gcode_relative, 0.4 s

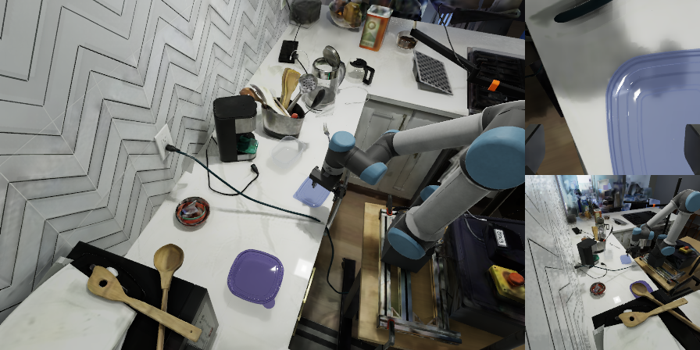R 359 -6 76, 5 -1 -100, 95 -32 5, 85. Camera 314 770 1093, 23 -59 -78, -93 -37 1

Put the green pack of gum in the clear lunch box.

G91 G1 X86.6 Y-33.5 Z11.7 A1.1 B-10.3 C-14.1 S85.0
